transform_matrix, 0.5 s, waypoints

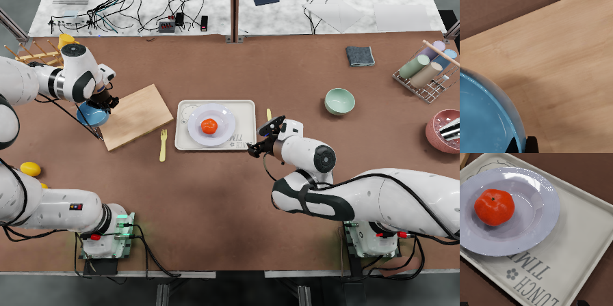R 280 -74 195, 51 40 -76, 61 -79 0, 80. L 461 568 114, -3 16 -99, 17 -97 -16, 5. Camera -97 20 1040, 36 1 -93, 0 -100 -1
right matrix: 0.603 0.612 0.511 0.280 0.466 -0.791 0.397 -0.074 0.647 -0.001 -0.762 0.195; gripper: 0.080
left matrix: 0.985 0.172 -0.026 0.461 0.174 -0.972 0.160 0.568 0.002 -0.162 -0.987 0.114; gripper: 0.005

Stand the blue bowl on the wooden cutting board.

right matrix: 0.602 0.613 0.512 0.280 0.467 -0.790 0.397 -0.074 0.647 0.000 -0.762 0.195
left matrix: 0.982 0.188 -0.035 0.496 0.191 -0.969 0.157 0.477 -0.004 -0.161 -0.987 0.107; gripper: 0.000
